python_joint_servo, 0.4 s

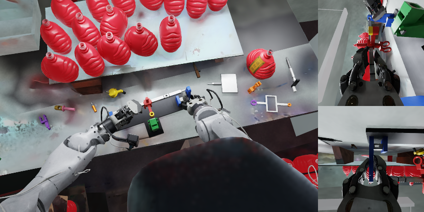R joints -76 -65 60 -102 111 -28 -46, 484 -173 78, 73 5 -69, -9 100 -2, 13. L joints 35 -58 0 -61 113 35 31, 476 33 129, 39 -92 -6, -8 3 -100, 13. Camera 163 35 1042, 31 -8 -95, -26 -97 0
right.servo_j([-1.327, -1.127, 1.044, -1.774, 1.932, -0.486, -0.811])
right.gripper.move(0.013)
left.servo_j([0.619, -1.016, 0.004, -1.060, 1.974, 0.610, 0.533])
left.gripper.move(0.013)

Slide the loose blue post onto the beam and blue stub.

right.servo_j([-1.320, -1.141, 1.029, -1.767, 1.918, -0.499, -0.820])
right.gripper.move(0.000)
left.servo_j([0.619, -1.016, 0.004, -1.060, 1.974, 0.610, 0.534])
left.gripper.move(0.000)
